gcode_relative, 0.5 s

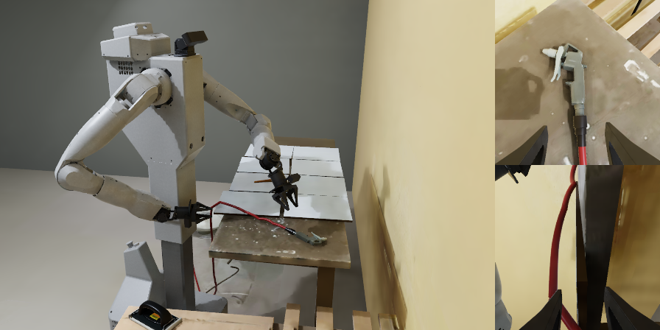R 244 -114 3, 93 36 0, -1 1 -100, 35. L 631 -161 120, 56 -34 -75, -51 -86 0, 49. Camera 1008 -1716 877, -32 88 -34, 94 34 0

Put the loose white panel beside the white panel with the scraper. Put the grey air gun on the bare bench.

T1 G91 G1 X-2.4 Y-4.0 Z-0.3 A0.0 B0.0 C0.0 S36.3
T2 G91 G1 X-4.3 Y3.3 Z9.5 A0.0 B0.0 C-0.1 S49.6
